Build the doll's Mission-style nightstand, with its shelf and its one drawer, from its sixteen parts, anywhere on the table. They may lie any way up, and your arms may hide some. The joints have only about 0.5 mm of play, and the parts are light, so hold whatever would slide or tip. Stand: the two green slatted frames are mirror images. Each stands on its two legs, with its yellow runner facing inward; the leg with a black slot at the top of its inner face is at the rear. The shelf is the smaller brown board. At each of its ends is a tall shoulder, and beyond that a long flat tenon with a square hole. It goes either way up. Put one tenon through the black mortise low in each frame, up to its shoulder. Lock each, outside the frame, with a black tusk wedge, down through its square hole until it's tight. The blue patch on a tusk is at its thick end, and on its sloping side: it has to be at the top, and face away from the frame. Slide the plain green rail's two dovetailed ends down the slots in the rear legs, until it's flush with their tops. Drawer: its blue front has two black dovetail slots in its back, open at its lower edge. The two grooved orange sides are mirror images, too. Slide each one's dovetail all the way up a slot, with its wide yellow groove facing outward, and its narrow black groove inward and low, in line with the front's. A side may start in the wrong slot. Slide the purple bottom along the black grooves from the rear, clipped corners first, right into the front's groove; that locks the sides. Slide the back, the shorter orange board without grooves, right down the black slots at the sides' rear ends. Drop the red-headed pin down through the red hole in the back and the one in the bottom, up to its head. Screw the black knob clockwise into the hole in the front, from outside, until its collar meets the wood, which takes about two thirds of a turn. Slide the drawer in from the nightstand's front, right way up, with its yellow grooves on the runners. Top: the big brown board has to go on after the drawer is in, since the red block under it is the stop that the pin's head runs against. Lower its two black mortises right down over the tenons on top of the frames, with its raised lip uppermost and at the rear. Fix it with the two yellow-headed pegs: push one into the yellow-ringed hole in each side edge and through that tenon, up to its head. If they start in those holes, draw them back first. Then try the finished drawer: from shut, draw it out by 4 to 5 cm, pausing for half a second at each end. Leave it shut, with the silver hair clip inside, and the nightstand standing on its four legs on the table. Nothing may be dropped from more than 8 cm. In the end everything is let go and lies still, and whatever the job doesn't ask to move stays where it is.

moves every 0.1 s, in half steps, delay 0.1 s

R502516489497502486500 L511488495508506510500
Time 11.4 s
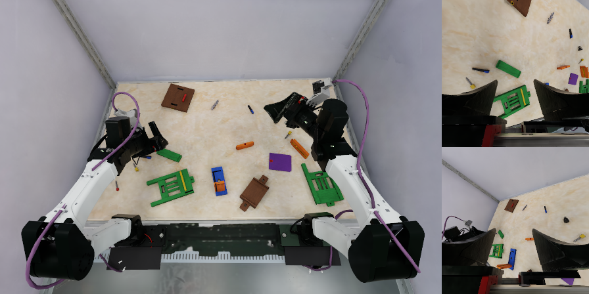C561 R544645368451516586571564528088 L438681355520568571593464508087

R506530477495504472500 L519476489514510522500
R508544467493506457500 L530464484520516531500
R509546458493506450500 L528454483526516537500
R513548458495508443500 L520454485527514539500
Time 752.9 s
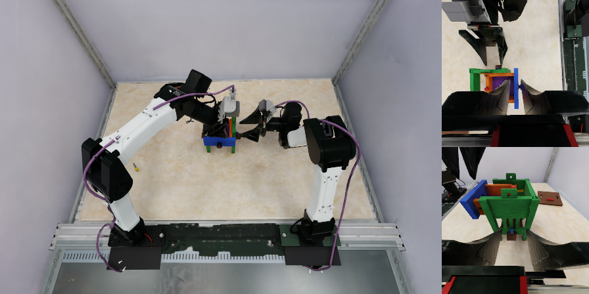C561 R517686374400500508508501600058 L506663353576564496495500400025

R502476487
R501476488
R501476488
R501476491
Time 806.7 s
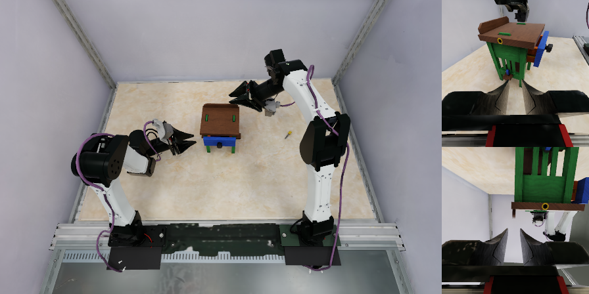C561 R510656386424565506495503400028 L471682363592496539539502408029

R559486491511494481500 L443508488460454495500
R580510489513490470500 L442530490453452495500
R569526486508492470500 L457536495457464495500
R577542489510488463500 L456536494460462495500
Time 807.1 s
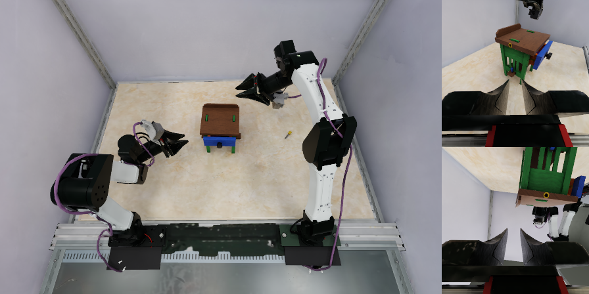C561 R519650387427568511497513401028 L464679360582500557556493418029

R579552486513484458500 L451538494459460497500
R588558487518478452500 L442542485456452497500
R595564487520476448500 L436536484458450498500
R602570489517474446500 L435540485458448498500
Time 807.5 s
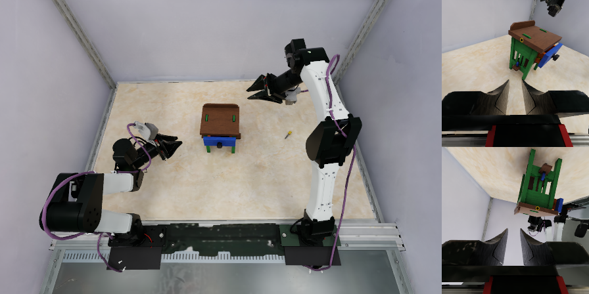C561 R529654387437577513507523403028 L457678359571505571570484431029

R603576490515472445500 L432554483453448498500
R602580489512470446500 L433562482451446498500
R598582486510466446500 L432566479451446498500
R575564485506474456500 L450564481458460498500
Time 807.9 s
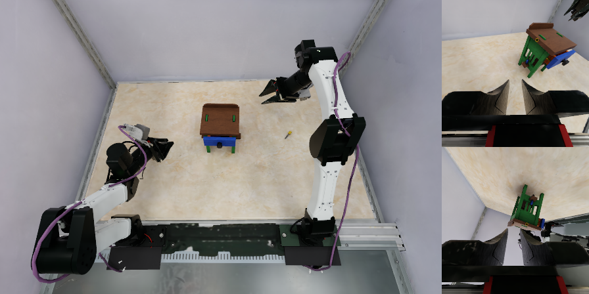C561 R542662387452586515524529407028 L448678357552514584584477451029

R575568485503472456500 L451566479460460499500
R579570486501472455500 L450568478458460501500
R569564486498476463500 L457560478466466501500
R572572486495474461500 L452552478469462503500
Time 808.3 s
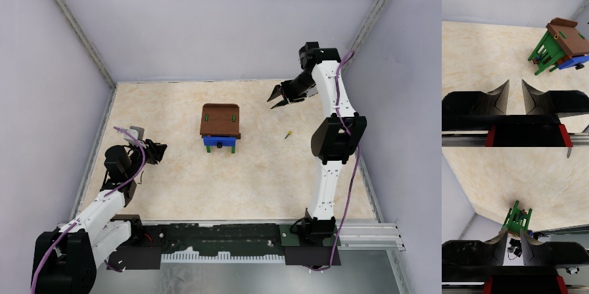C561 R550668387463592514539529413028 L441681355536524590592474470029

R580580484495472458500 L450552478469460503500
R570570485494476462500 L458550479470466502500
R575578485492474461500 L458546479472464503500
R578582487492472461500 L456546480472462505500
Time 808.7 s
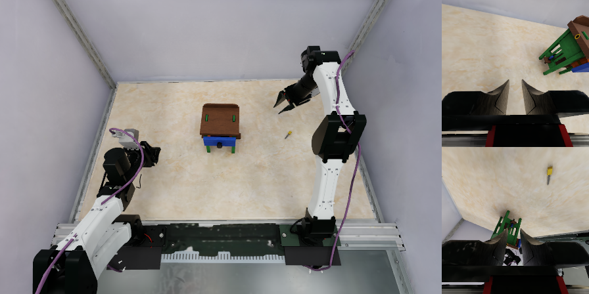C561 R558675387473596511552524418028 L435685352521533592596474488029

R573580489491474463500 L462538482475466505500
R573588489490472462500 L456532483478464507500
R576590491490472462500 L451528484478462507500
R570582489490474464500 L456522487483464508500
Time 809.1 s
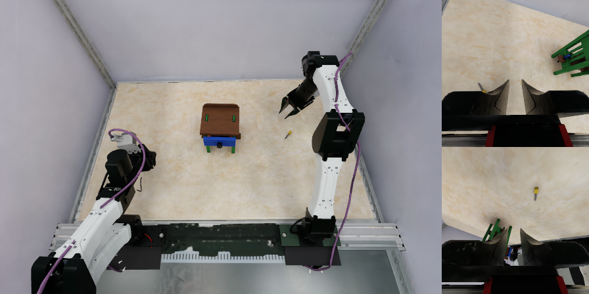C561 R565685387483598508564517425028 L429690349505542591597477505029

R570590489489474466500 L451522487483462508500
R570596489490474469500 L448518487485458512500
R558582489490478472500 L456512490487464508500
R550582490491484474500 L450514488487460513500
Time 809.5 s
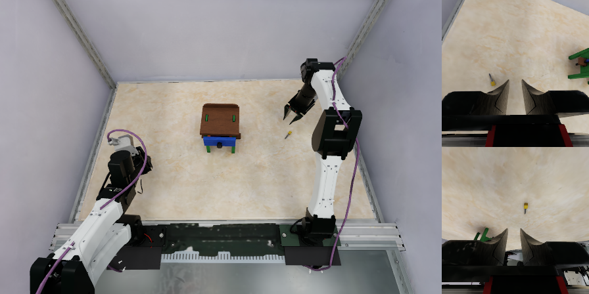C561 R572696387491600503573509432028 L422694346488549587596483523029

R542576492493488478500 L446518488486458514500
R533560491493492481500 L455516492489464512500
R529544488494494484500 L456518490491466513500
R527528489494496487500 L460514492494468513500
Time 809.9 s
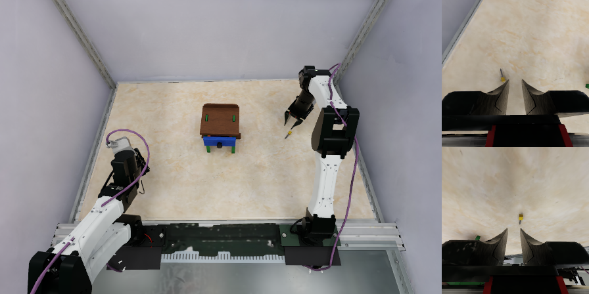C561 R574703387494600503576506435028 L416696344472552581592491538029

R525520488494498487500 L462518492494470513500
R524518485492498487500 L473516494494476508500
R524518482492498487500 L478514497497482508500
R519516482492498487500 L484514499500484507500
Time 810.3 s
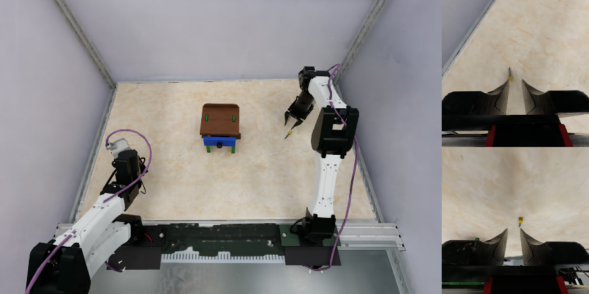C561 R574704388496600503577506436028 L412699343462553576588497547029

R516514484494500491500 L486518500500486507500
R508506491496500495500 L487522498498488506500
L486526496499488504500
R501496503 L487526494499488504500
